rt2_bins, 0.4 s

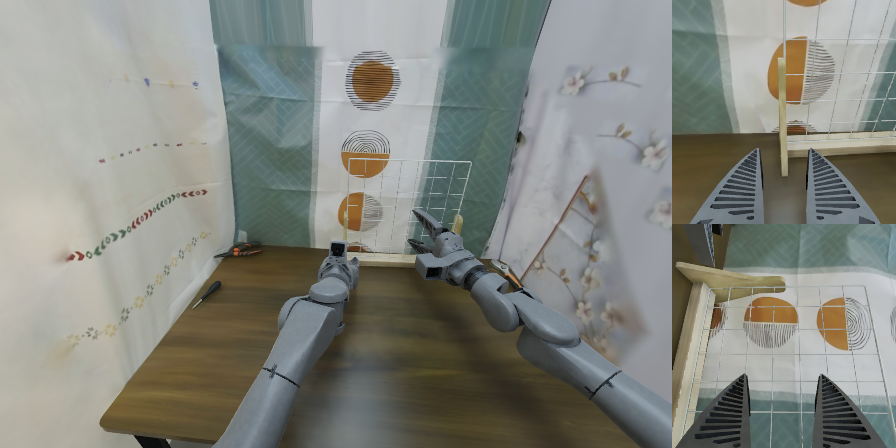R 563 -203 194, 95 31 -2, 3 0 100, 88. L 545 4 86, 92 -11 -38, -12 -99 0, 61. Base. Camera -121 26 594, 87 0 -50, 1 -100 1

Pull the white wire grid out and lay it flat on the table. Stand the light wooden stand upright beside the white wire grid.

0 159 136 127 128 128 130 79 160 125 116 130 127 129 157 128 128 128
